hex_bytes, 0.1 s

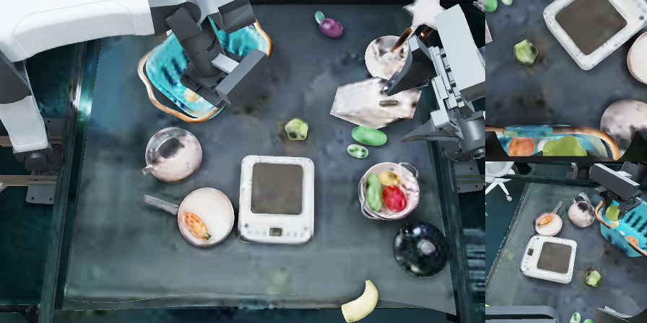R 237 506 212, -73 68 -11, -14 2 99, 74. L -57 647 328, 29 93 -23, -66 3 -75, 44. Camera 801, 0 96 27, 100 0 0

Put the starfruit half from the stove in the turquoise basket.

8008008008008008000006E177585480F7E07FFFFF
